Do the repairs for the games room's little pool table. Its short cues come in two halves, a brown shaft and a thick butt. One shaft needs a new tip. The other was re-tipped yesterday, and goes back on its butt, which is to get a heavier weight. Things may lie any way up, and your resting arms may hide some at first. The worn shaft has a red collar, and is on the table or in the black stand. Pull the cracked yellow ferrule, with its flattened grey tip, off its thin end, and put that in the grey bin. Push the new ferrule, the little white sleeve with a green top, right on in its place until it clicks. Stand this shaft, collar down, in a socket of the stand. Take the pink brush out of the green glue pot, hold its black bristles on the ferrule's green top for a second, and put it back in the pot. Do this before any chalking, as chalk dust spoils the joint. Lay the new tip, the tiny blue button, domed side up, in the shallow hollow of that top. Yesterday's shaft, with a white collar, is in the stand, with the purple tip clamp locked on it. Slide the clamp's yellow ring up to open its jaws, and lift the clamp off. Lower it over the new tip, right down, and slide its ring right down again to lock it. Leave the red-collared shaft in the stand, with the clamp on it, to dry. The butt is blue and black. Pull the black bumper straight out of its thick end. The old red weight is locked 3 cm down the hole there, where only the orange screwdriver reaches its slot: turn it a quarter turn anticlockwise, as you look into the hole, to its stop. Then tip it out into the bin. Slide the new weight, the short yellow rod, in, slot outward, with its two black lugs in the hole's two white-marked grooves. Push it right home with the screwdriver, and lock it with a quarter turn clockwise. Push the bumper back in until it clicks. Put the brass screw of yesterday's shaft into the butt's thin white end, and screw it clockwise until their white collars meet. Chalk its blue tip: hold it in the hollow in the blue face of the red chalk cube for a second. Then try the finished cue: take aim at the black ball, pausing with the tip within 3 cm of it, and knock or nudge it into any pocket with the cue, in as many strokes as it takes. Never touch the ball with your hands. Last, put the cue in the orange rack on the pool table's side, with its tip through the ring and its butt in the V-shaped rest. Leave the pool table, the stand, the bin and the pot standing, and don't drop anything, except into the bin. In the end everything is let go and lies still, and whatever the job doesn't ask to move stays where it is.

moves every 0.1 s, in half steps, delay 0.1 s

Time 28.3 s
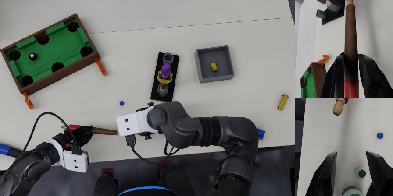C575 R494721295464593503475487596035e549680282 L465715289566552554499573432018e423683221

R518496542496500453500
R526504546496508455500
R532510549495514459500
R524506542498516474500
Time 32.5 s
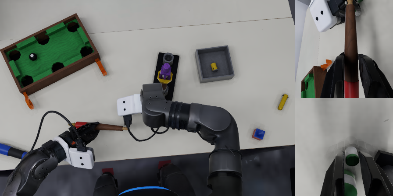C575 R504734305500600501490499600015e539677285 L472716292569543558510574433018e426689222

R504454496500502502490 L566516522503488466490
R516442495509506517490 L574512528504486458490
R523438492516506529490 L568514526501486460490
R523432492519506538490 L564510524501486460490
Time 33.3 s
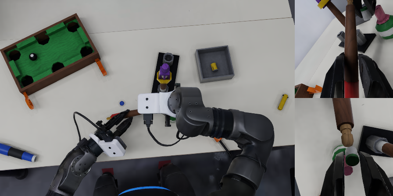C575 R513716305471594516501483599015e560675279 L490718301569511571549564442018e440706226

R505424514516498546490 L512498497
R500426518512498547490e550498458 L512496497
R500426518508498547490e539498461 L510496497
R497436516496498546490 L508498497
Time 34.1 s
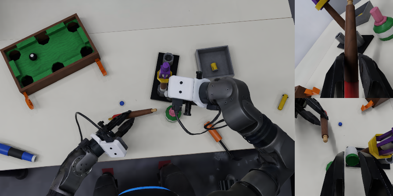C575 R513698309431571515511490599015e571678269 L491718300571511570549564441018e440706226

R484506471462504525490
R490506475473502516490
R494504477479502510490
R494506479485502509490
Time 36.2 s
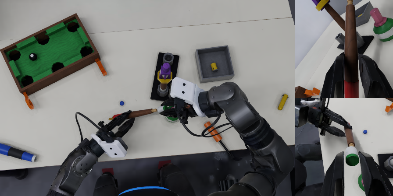C575 R510703299420560499515522596015e570685267 L491718300571510570549564441018e440706226

R496514506499498508490
R497514508499498506490
R497510506
R500506504
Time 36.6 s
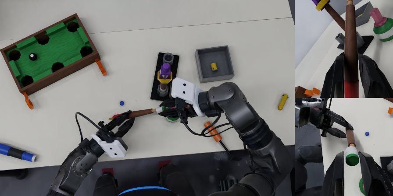C575 R509704300418556497513523596015e570686266 L491718300571510570549564441018e440706226

R500504502
hold
hold
hold
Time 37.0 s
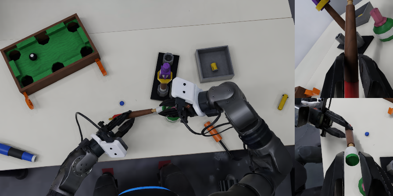C575 R509705300418557497512523596015e570686266 L491718300571510570549564441018e440706226

hold
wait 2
R496504500
R490508499
R488510499
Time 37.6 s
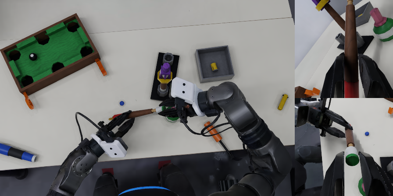C575 R508705300417556497512523596015e570687266 L491718300571510570549564441018e440706226

R488510499
R488510499
R488510499
R486510497
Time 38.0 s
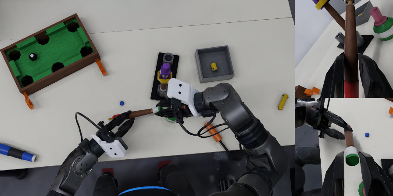C575 R506707300417556497513523596015e568688267 L491718300571511570549564441018e440706226

R486510497
R490506497 L502496500
R494502497 L502494500
R496500496 L504492498
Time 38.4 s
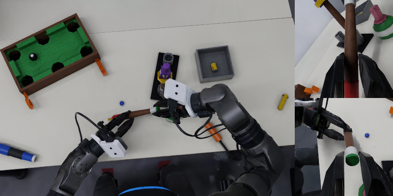C575 R505708301418557498514523596015e568689267 L490719300570512570549564441018e440706226

R496500496 L504494498
R496500496 L504494500
R496500496 L504494500
R496500496 L504494500
R496500496 L504494500
R496500498 L504494498
R496500498 L502494498
R496500496 L502494500
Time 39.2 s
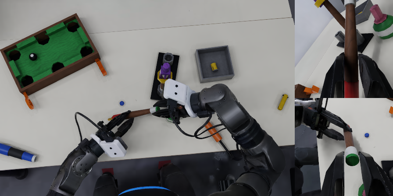C575 R505708301418557498514522597015e567689267 L490719300570512570549564441018e440706226

R496500496 L504496498
R496500496 L504496498
R496500496 L502496498
R496500496 L502496498
R498500496 L502496498
R498500498 L502496498
R498500498 L502496498
R498500498 L502498500
R498502498
R498502498
R498502498
R494504497500500500490
R490506497
R488510499
R486510499 L504496498
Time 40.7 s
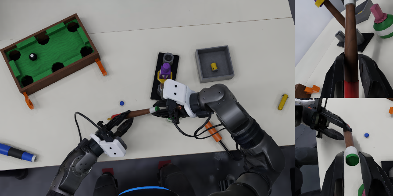C575 R505709301418558499514521597015e567689267 L490719300570512571549564441018e440706226

R488508497 L506494499
R490506495 L508492497
R492504495 L508490495
R492504495 L508490495
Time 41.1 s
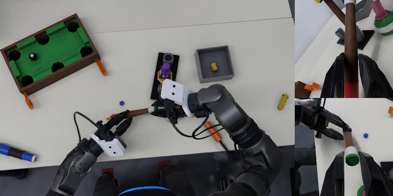C575 R504709301419558499514521597015e566690268 L489720301569514571549564441018e440706226

R492504495 L508490495
R494504496 L510488497
R494502496 L510488497
R494502496 L510488495
R494502496 L510488495
R494502496 L510488497
R494502496 L510488495
R494502496 L510488495
R494502496 L510488497
R494502496 L510488495
R494502496 L510488495
R494502496498498502519 L510488497
R494502496498498502519 L510488497
R496502498498500502514 L506494499
R505500506 L481530506489492507490
R504498504 L481530506489492507490
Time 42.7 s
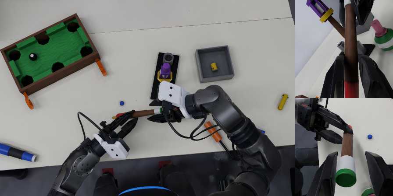C575 R502710300418557497513523597033e566690268 L493715300573506568549565442018e440707226

R504498504 L486522505494494505490
R502498502 L490514503496496504490
L494506501
L498502500
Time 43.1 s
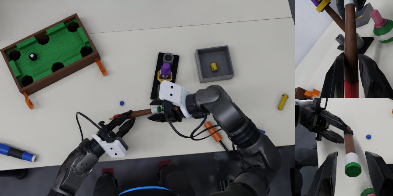C575 R503710300418557498513522597033e567690268 L491718300571510570549564441018e440707226

R520488502 L500500500
R540474501
R544462500501502506500 L500498526505490510490
R534458499503504514500 L495500554508478521490
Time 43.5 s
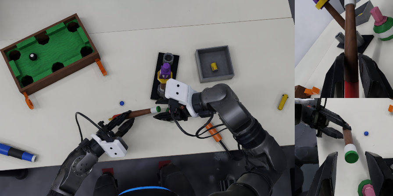C575 R508707301418558499515523596033e569688266 L491718301570512571549565442018e441707227

R508460497504508522500 L487476561508474519490
R489464491504508526500 L473456552505476512490
R480470494506510529500 L472434540506482504490
R486480497504506518500 L482450527506490503490
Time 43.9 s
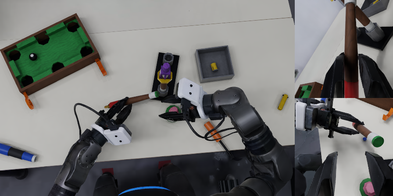C575 R509702300411546505518524595033e571690262 L488712310558514580550572451018e442708230

R478482496504506518506 L483446517505492492490
R466484495504508520506 L481436512503494486490
R459484490504510526500 L475420514506492482490
R449488492505512531500 L478422502504494472490
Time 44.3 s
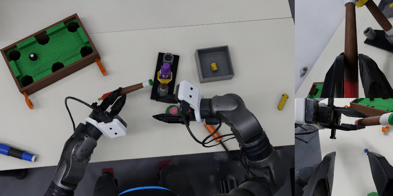C575 R504699300407534511520525595039e568696259 L484702313555509583556570456018e442708231

R439492491505514535500 L481430488503496462490
R436496495507516537500 L494458471504498454490
R442506499507518535500 L503482462502500454490
R462504499506510521500 L506490472505502468490
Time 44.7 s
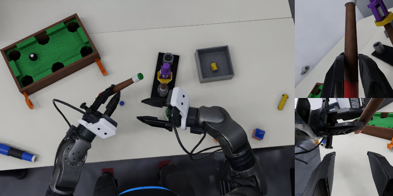C575 R494699299403512522524528593039e562704254 L482695309553496585572554457018e444709228

R480502498505504508500 L510496477506502478490
R492502495 L512508479503502484490
R493502493 L512518477499502484490
R493502491 L514514479501502488490
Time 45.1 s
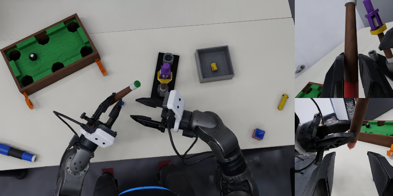C575 R493699300403508525526527593039e559707251 L484696305553489584578547458018e447710222

R493502491 L512512483501502490490
R495500494 L511512485501502490490
R494500496 L511512487501502492490
R496500498 L511510487501500492490
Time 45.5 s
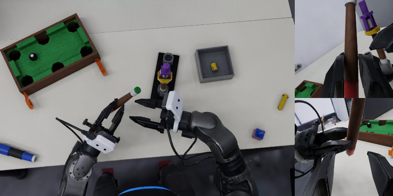C575 R492699299403508524525527593039e558707251 L485698303552485584580542458018e449710219

L509510487501500492490
L509508489499502494490
L507506493
L506502497
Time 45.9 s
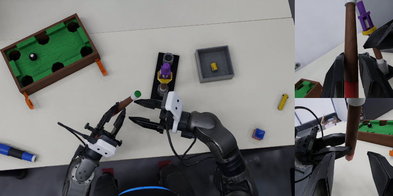C575 R492699299403508524525527593039e558708251 L485699301552484584581540458018e450710218

L506502497
L506502499
L506502499
L504502498
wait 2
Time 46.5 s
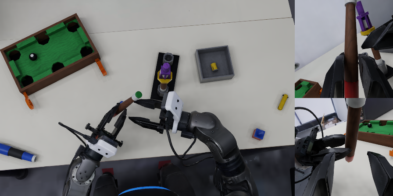C575 R492699299403508524525527593039e558708252 L486699301552484584581540457018e450710217

hold
R486496505
R471490512502500504500
R463494513
R465506513
R477506508500502498461
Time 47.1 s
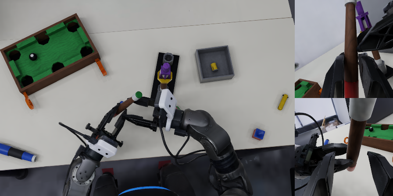C575 R486697300403505524524527593039e555708253 L486699301552484584581540457018e450710217

R490504505500502498461
R498502504500500498476
R498502500500498498483
R498502500498498498483
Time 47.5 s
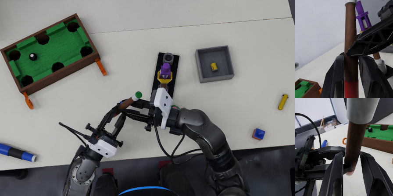C575 R485698301403506525525526593017e553709254 L486699301552484584581540457018e450710217

R498502498498500500483
L502500500500500500519
L502500498502500500519
L502498498502500500515
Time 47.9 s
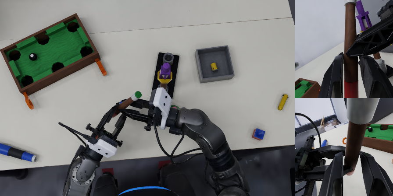C575 R485698301403506524525527593017e553708255 L486699301552484584581539457034e450710217

hold
hold
hold
hold
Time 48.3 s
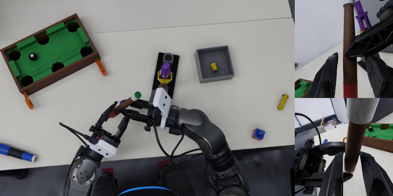C575 R485698301403506524525527593017e553708255 L486699301552484584581540457036e450710216

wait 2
L488504481
L475508462
R526482506502502496490 L470508457496500498500
R551466510503504492490 L473504466494502497500
R569454512503506490490 L478504470494504497500
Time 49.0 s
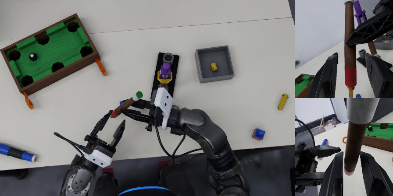C575 R489696302404509525527526593017e555707255 L482700294552484584582538457036e448707211

R547464508500504496490 L484504481494502497500
R549466512501504494490 L497510490488506495500
R557462519503506492490 L508516497480510494500
R570456522503508490490 L514524497472512494500
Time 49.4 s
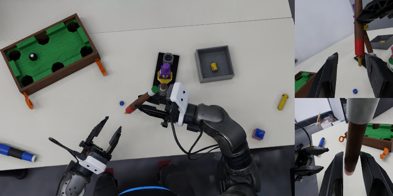C575 R498691304405514528531524592017e561703257 L481701291555487583581534452036e447705208

R549466514501506494490 L510520497478508496500
R550468522501506494490 L524524502480510496500
R560466531501508492490 L538532505478514496500
R573462538501510488490 L547538508474516496500
